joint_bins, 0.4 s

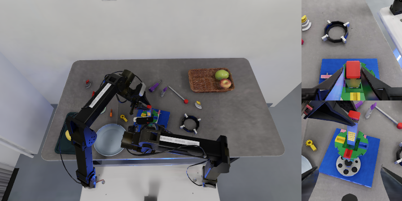R joints 78 96 97 -78 47 73, 196 -2 254, 72 0 -70, 0 -100 1, 84. L joints -28 113 114 -75 43 70, 314 -3 234, -19 -70 -69, -97 25 1, 22. Camera -121 -34 986, 53 2 -85, -1 -100 -3

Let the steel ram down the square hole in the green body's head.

128 128 128 128 128 128 255 128 133 128 126 128 128 0
